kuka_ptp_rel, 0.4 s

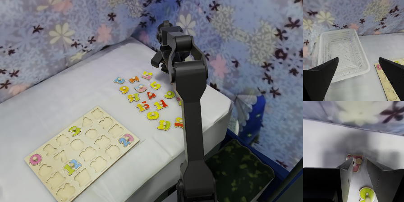R joints -31 132 105 -49 15 42, 408 -521 26, 7 -33 -94, -97 -26 2, 25. L joints 0 70 73 -43 1 0, 353 231 289, 77 -1 -64, 0 -100 1, 86. Camera -126 -18 698, 55 -38 -74, -60 -80 -3

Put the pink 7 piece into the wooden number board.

R: PTP_REL {A1 -0.04, A2 0.18, A3 -0.70, A4 0.88, A5 -0.01, A6 -0.04}
R: GRIP(25.9)
